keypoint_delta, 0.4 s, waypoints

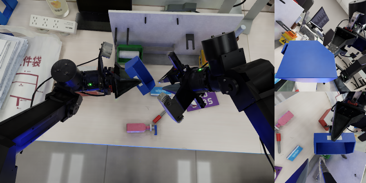R 76 532 197, -64 75 18, -56 -61 56, 21. L 3 554 224, 100 -2 8, 4 -71 -70, 54. Camera 759, 1 95 31, 100 -1 0

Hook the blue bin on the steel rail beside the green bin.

R471531507497497500501503495 L500499500499507508501490492
